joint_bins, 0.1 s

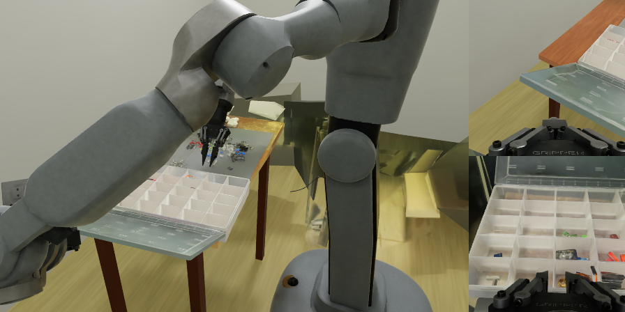R joints -17 64 -51 90 28 -29 -37, 384 139 82, -5 71 -71, 100 7 0, 20. L joints -16 -18 116 -31 -100 -30 80, 457 616 160, 49 -60 -63, -78 -63 0, 0. Camera -34 991 648, 31 -81 -50, -93 -36 0

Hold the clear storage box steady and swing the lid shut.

128 128 128 128 128 128 128 50 129 128 128 128 128 128 128 0
